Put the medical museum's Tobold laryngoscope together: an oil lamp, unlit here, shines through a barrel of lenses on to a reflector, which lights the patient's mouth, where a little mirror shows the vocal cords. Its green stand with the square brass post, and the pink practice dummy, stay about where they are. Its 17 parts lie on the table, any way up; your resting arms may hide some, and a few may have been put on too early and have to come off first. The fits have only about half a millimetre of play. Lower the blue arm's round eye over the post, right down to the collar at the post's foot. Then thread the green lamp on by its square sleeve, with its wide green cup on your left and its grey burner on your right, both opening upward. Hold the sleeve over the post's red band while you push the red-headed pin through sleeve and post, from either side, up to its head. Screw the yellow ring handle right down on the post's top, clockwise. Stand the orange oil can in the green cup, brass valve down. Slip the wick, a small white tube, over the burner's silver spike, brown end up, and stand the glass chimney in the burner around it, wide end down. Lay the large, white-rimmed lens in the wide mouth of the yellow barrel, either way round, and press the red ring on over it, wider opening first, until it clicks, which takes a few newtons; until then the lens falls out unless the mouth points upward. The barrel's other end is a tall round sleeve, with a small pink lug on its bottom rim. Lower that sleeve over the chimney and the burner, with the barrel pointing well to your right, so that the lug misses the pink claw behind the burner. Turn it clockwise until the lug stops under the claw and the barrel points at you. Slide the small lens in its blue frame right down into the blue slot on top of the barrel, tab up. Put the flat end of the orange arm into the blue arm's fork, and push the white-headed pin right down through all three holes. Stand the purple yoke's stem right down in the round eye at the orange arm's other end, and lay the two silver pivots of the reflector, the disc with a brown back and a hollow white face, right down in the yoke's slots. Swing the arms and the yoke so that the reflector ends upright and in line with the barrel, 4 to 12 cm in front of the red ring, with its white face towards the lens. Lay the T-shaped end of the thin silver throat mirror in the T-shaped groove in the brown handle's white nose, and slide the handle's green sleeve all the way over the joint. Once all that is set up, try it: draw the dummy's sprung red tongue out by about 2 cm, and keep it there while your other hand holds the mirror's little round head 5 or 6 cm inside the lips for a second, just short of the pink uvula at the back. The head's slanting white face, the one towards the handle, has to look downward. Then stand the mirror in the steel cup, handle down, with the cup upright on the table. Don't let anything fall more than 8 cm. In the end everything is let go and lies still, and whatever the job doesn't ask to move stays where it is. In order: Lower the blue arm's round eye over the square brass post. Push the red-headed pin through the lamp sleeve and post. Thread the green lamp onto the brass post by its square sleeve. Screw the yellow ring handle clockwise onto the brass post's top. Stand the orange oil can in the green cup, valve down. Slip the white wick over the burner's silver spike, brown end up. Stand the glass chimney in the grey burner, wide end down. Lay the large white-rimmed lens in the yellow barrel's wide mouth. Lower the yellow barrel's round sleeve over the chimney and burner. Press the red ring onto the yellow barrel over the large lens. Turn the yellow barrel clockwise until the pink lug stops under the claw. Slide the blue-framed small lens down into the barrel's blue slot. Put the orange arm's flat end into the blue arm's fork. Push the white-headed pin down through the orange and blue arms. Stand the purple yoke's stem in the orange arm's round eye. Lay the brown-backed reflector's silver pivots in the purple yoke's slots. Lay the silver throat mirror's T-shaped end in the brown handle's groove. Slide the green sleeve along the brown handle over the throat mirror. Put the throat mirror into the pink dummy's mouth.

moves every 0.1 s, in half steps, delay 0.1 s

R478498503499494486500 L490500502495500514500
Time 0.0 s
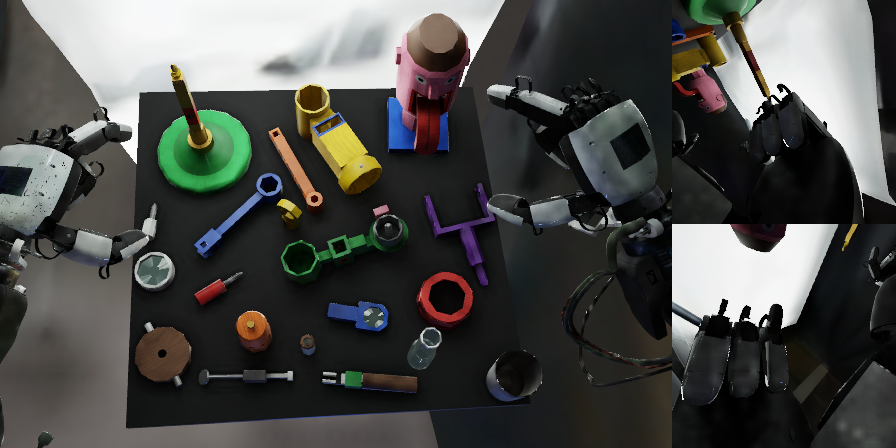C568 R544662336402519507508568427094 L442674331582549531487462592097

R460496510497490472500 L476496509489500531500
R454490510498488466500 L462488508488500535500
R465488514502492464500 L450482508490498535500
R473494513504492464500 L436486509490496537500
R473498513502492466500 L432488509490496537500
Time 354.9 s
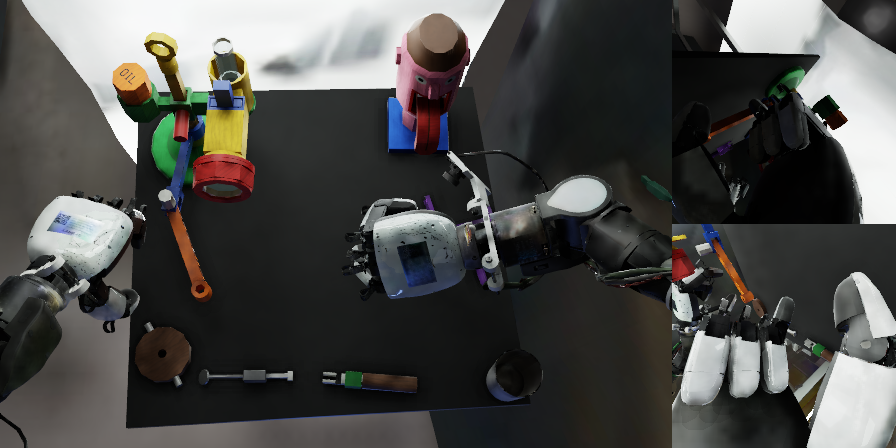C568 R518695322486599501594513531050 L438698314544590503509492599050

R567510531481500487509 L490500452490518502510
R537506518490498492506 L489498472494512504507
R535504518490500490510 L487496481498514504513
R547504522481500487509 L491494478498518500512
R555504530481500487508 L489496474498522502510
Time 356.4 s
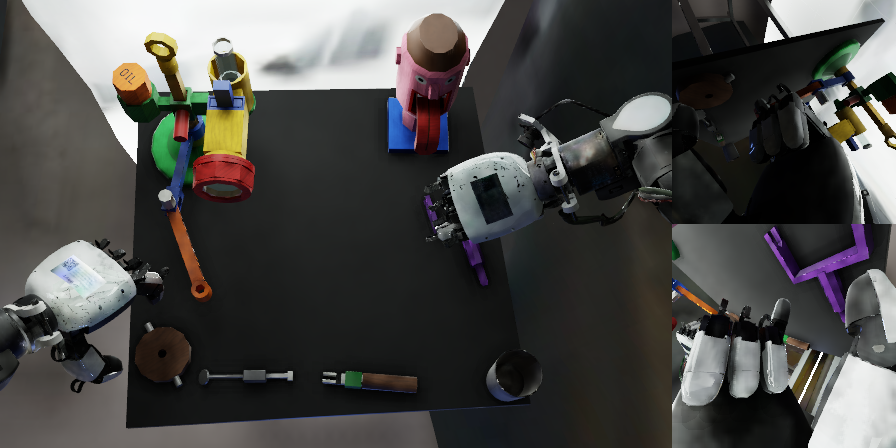C568 R544701332506597475597501526063 L440700297544587478544501590071

L508512490500506498505
L508512490500506498500
L506508494
L502504498
hold
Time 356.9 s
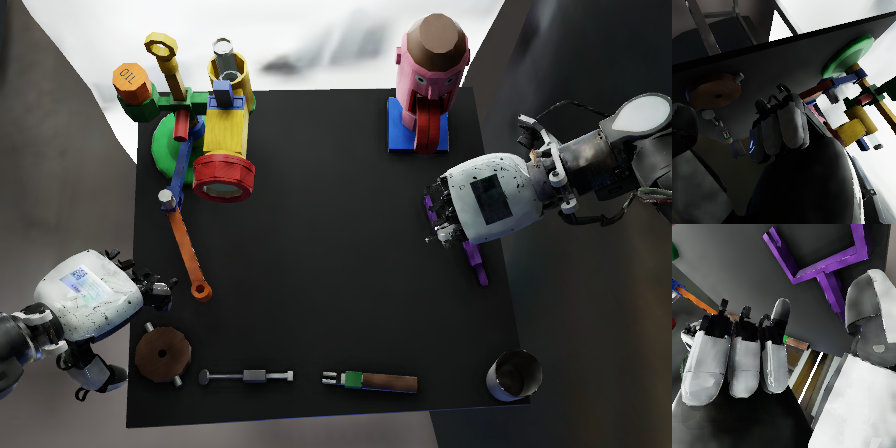C568 R544701332506597475597501526064 L442702294544586475548501588072

hold
hold
R498508498500500502485
R496518494500500502485
R500526494500502500474 L508516498
R502526494500502500479 L514530497
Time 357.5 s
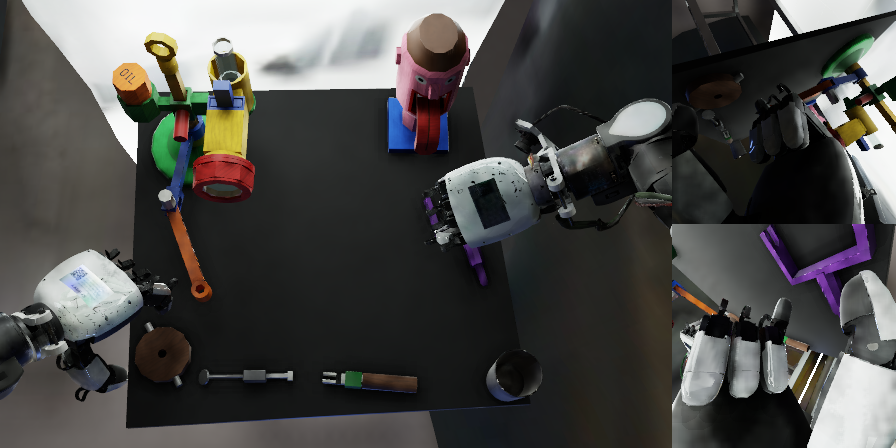C568 R543703331505597474597502525053 L441703295544586476548500588072

R502522496500502500488 L520534493500500500500
R502520494500502500493 L520530491
R500520496500500500495 L516522489
R502518496 L514518491
R500512496 L508512496
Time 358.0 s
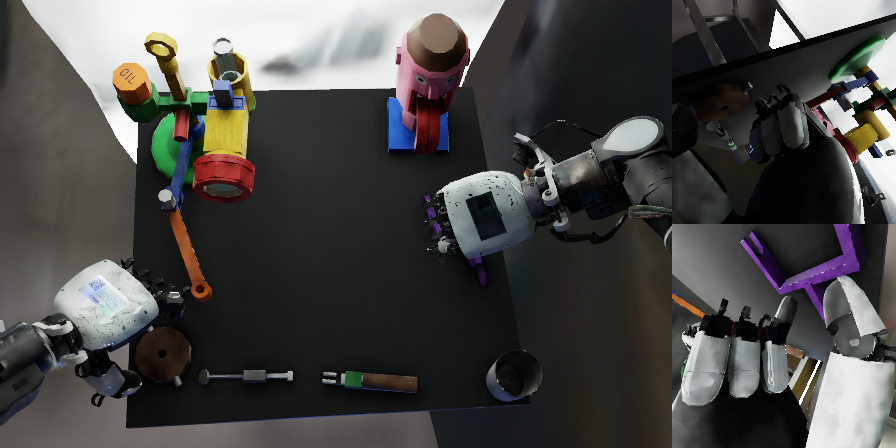C568 R544708330505597474597502525034 L444709294543587477548500588072

R500510498 L508510496
R500512498 L508512496
R500514496 L510514496
R500512496 L510514494
R500508498 L508510496
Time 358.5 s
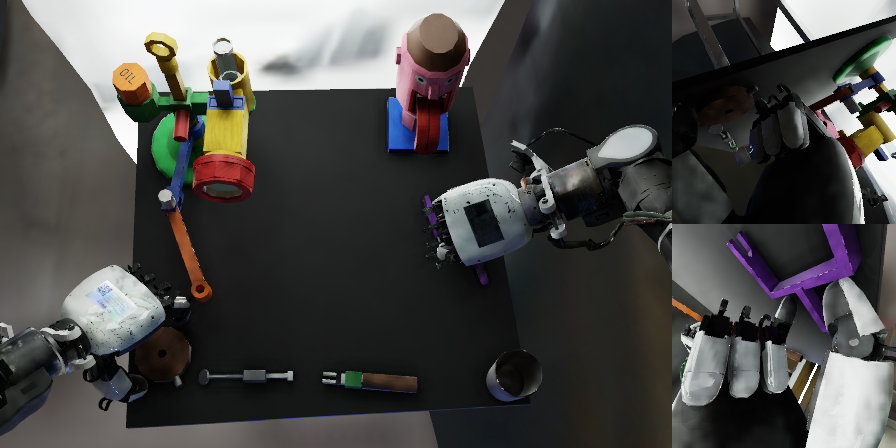C568 R544711329505596474597502525034 L445711293543587477548500588072

R500504500 L508510496
R502504500500500498468 L508510494498500500460
R500504500500500498468 L508510494498500500460
R498502500500500500482 L508510496498502500460
R500502500500500500487 L506508500500500500460
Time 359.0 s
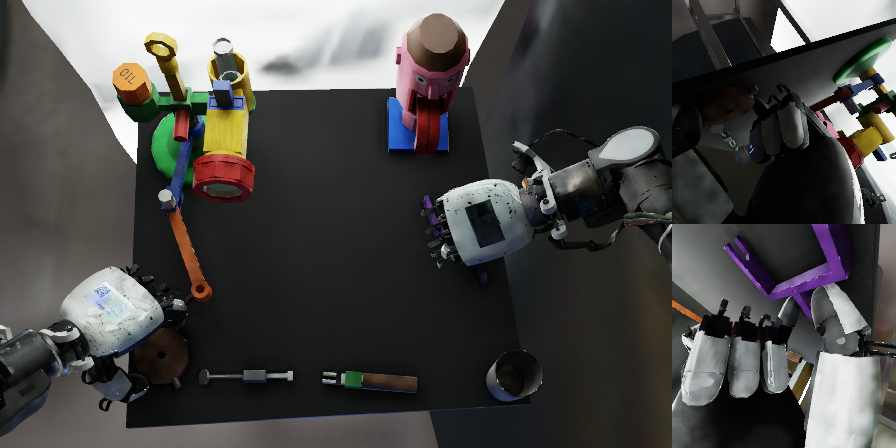C568 R544712329505597474597502524016 L445711293544587476548500588063

R500502500500500500487 L508508498500500500460
R500500500500500500487 L508508498500502500460
L508508498
L508508498
L508508498
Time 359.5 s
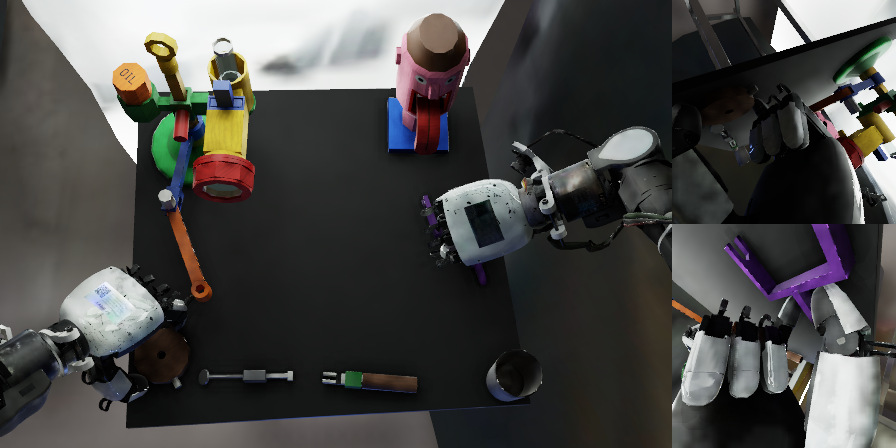C568 R544712329504597474597502524016 L445711293544587476548500588063

L508508498
L508508498
L508508498
L508508498
L508508498
L508508498
L508508498
L508508498
L508508498
L508508498
R498470500 L508498498
R498440500504500498490 L508490498
R498444504 L506490498
R494446510520504501490 L500482502
R488452507530508497490 L496474502
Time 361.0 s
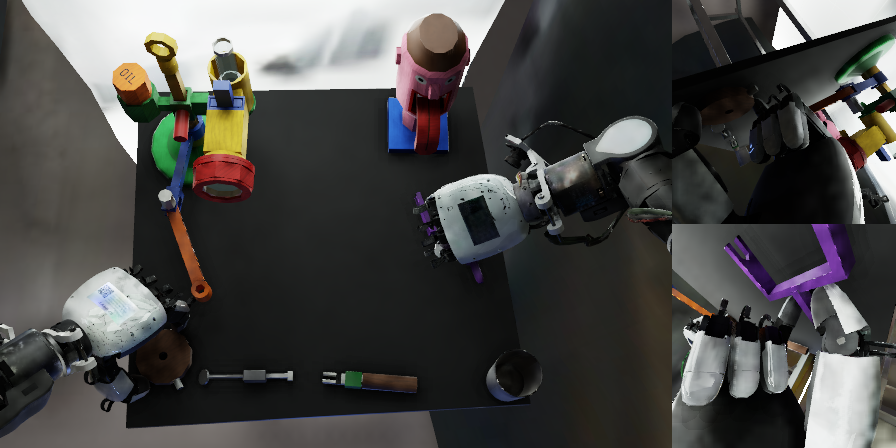C568 R541706328506597475596501526016 L446710292543587476548501588063

R476444497536508498490 L496464500
R472442493538508498490 L500458496
R472444491538510498490 L500470498
R469446489540510498490 L498484502
R465450488540508496490 L498494502
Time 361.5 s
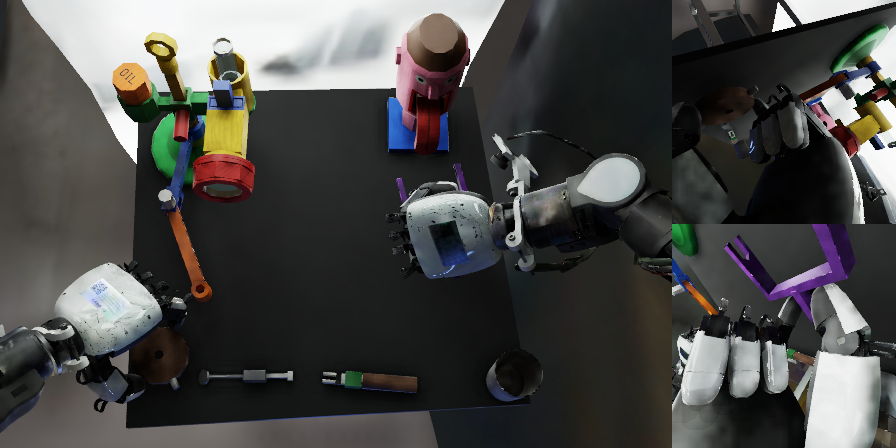C568 R532695327509599505597490520016 L446704292543587476549500587063

R461454488540508496490 L500496502
R459460488538510496490
R457464486538510496490
R455470482538510498490
R455476476538508498490
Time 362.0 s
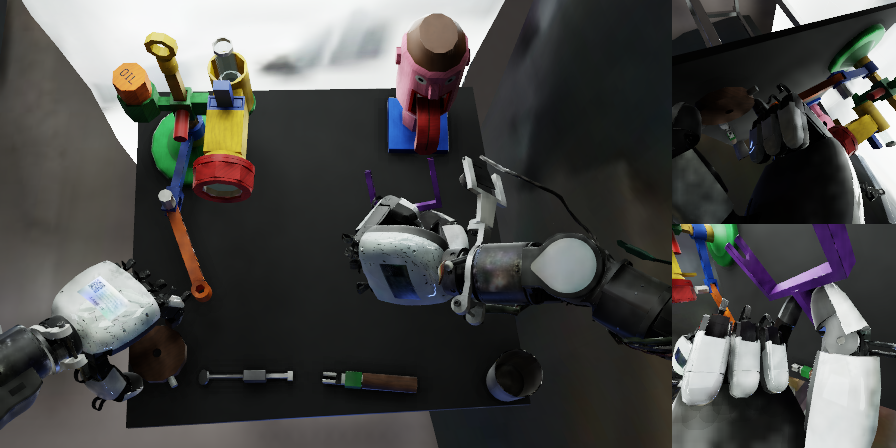C568 R521687324514592536598482509016 L446704292543587476548500588063

R461482470536510500490
R463482470536510502490
R467484473536508504490
R469486477534508504490
R467482487538506504490
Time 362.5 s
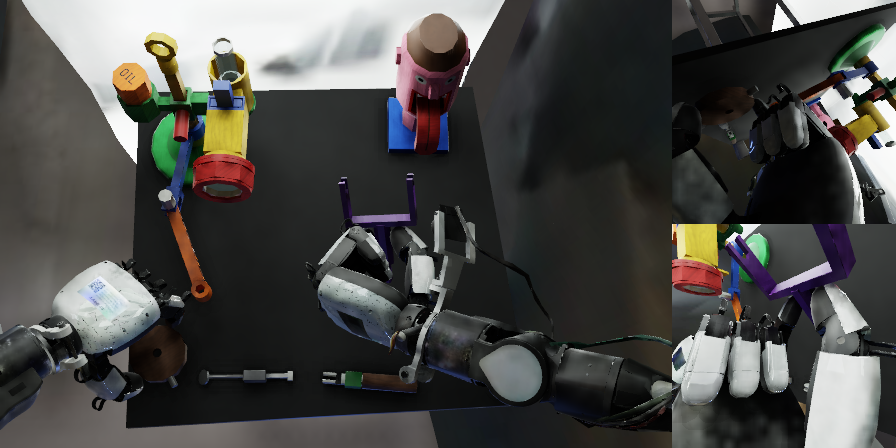C568 R513682319517578560598482496016 L446704292543587476548500588063

R468486493536506506490
R464488494536504506490
R460488492534504506490
R457490490534504506490
R457492486534504506490
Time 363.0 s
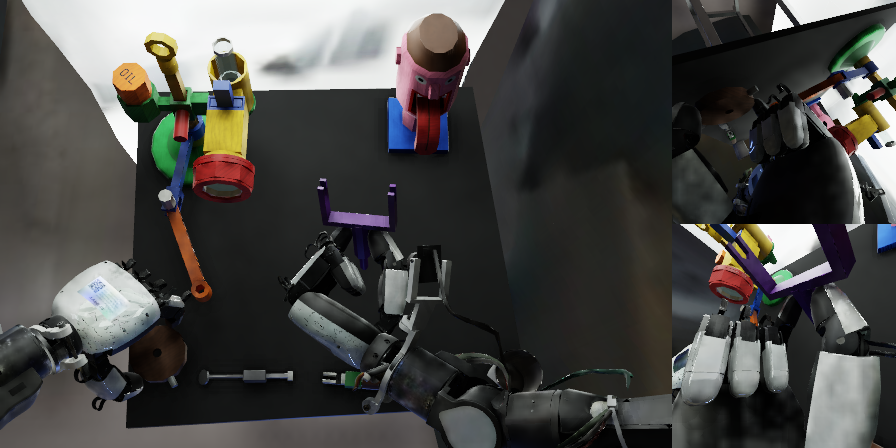C568 R506677318519552583598488484016 L446704292543587476548500588063

R459496478532506509490
R461498474526506509490
R467502477518504507490
R475502479514502505490
R485500481512504505490
